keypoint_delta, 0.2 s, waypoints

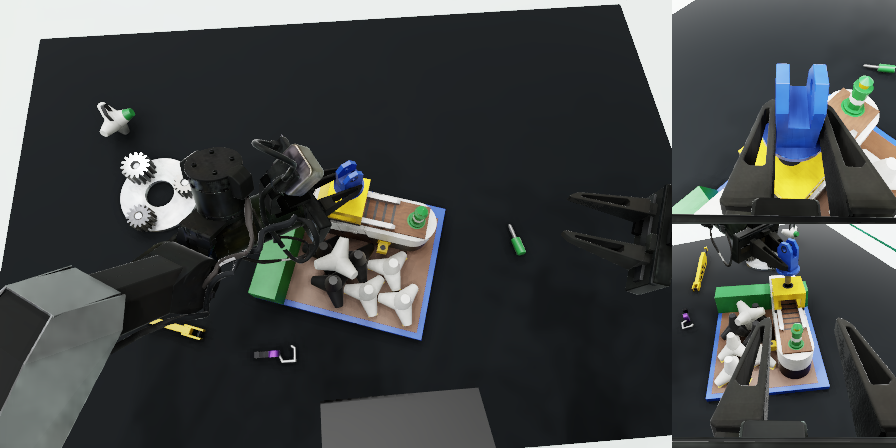R 255 409 137, -93 11 36, 36 -1 93, 36. L 16 503 220, 83 27 50, 51 0 -86, 23. Camera 677, 0 95 30, 100 0 0

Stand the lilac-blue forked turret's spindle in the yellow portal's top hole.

R500500500502500504498500496 L499501501488501519511501480
